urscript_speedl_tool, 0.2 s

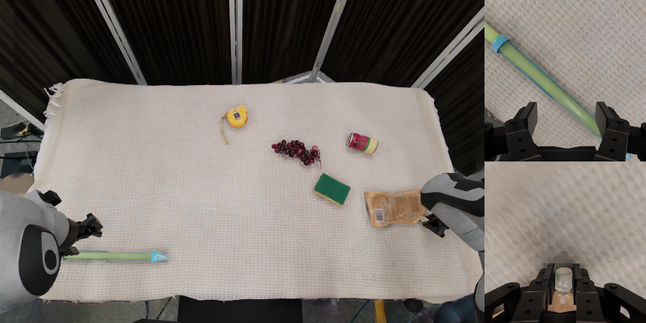R 582 842 158, 0 100 0, -60 0 -80, 16. L -388 728 83, -1 100 -1, 74 1 67, 56. Camera 867, 1 92 39, 100 -1 0

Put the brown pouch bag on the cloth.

speedl(in_tool([-0.001, 0.002, -0.047, 0.00, 0.00, 0.00]), a=5) # right
rq_move(255) # right
speedl(in_tool([0.017, 0.053, -0.018, 0.00, 0.00, 0.73]), a=5) # left
rq_move(87) # left
